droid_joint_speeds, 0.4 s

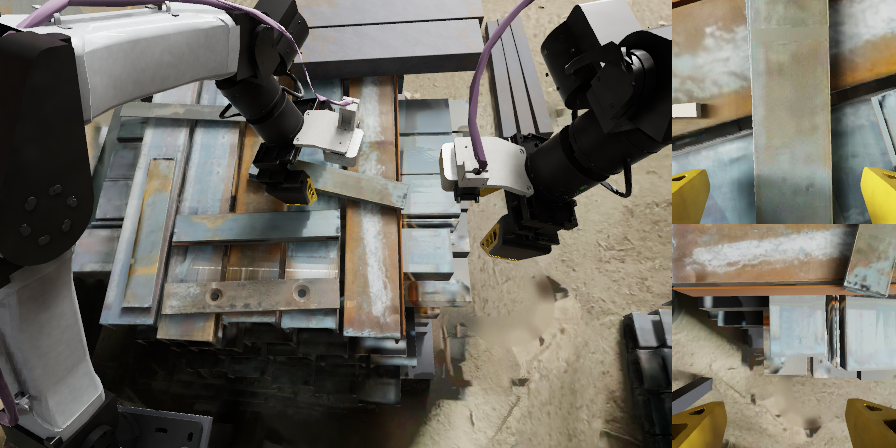R joints 17 96 71 -60 -24 -77, 278 -124 99, -6 41 -91, 100 9 -2, 61. L joints -18 123 89 -53 25 81, 369 86 23, -9 -41 -91, -98 18 1, 79. Camera 52 -2 554, 41 9 -91, 11 -99 -5

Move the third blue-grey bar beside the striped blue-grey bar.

[0.00, 0.00, 0.00, 0.00, 0.00, 0.00, 0.34, 0.01, 0.00, -0.01, 0.01, 0.01, 0.01, 0.81]
